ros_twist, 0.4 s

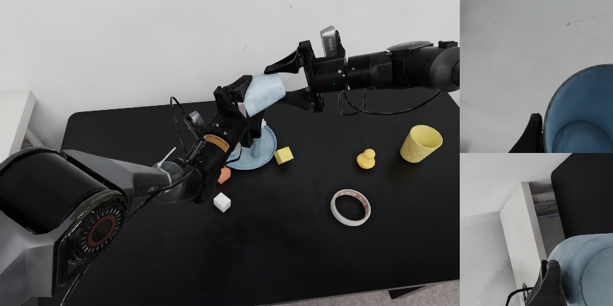R 445 -110 273, 38 82 -42, -24 -35 -91, 60. L 440 -61 255, 80 -60 7, 18 36 92, 72. Camera 17 43 670, 57 -8 -82, -14 -99 0

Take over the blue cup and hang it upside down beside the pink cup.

right_twist: {linear: {x: 0.000, y: 0.001, z: 0.000}, angular: {x: -0.01, y: 0.00, z: -0.01}}
right_gripper: {position: 0.050}
left_twist: {linear: {x: -0.007, y: 0.010, z: -0.001}, angular: {x: 0.01, y: 0.03, z: 0.02}}
left_gripper: {position: 0.094}
